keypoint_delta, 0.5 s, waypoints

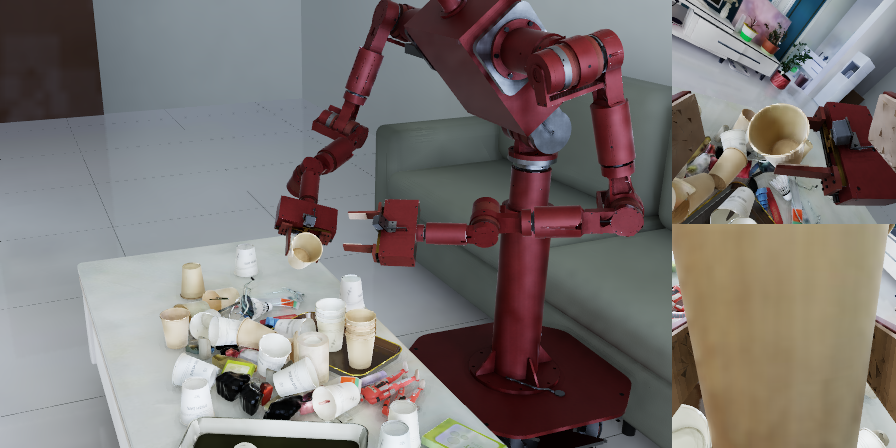R -76 689 1696, -5 46 -88, -95 -29 -10, 64. L 35 605 1610, -98 5 22, 14 -62 78, 73. Camera 955, 0 34 94, 100 0 0

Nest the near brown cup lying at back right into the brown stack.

R542458456505471487515471486 L500500500501497504499502497
